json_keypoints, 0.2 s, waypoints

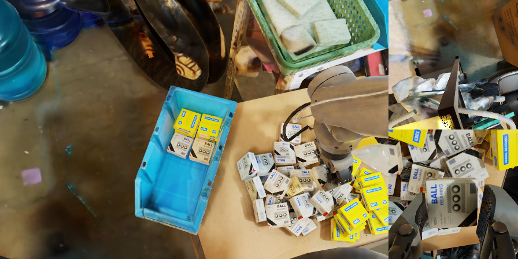R 345 -297 135, -22 -12 -97, -97 -7 23, 49. L 461 341 474, 54 -14 -83, -29 -96 -3, 121. Camera 186 27 1016, 34 -9 -94, -26 -96 0
{"right": {"points": [371.7, -282.8, 251.2, 378.5, -295.1, 127.2, 311.7, -299.9, 143.1]}, "left": {"points": [396.4, 357.2, 573.8, 440.7, 273.3, 472.1, 481.6, 407.8, 476.2]}}

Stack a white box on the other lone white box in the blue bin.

{"right": {"points": [383.4, -250.5, 267.4, 376.7, -265.6, 147.8, 351.7, -269.1, 152.4]}}
